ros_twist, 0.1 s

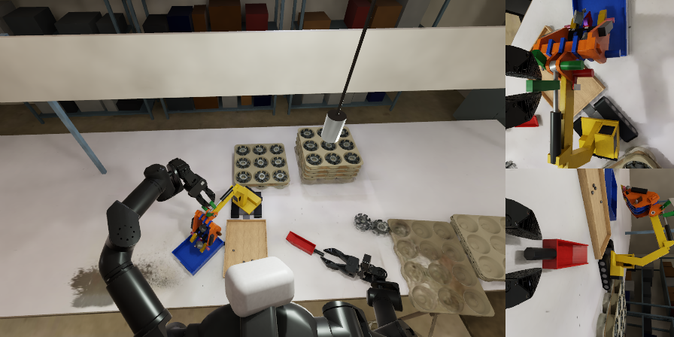R 387 -364 30, 55 79 -25, 82 -57 0, 38. L 543 178 310, -3 -34 -94, 70 -68 22, 16. Camera -57 16 1258, 64 -3 -77, -5 -100 0

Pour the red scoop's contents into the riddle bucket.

right_twist: {linear: {x: 0.000, y: 0.000, z: 0.000}, angular: {x: 0.00, y: 0.00, z: 0.00}}
right_gripper: {position: 0.038}
left_twist: {linear: {x: -0.013, y: 0.005, z: -0.014}, angular: {x: -0.01, y: -0.06, z: -0.05}}
left_gripper: {position: 0.000}
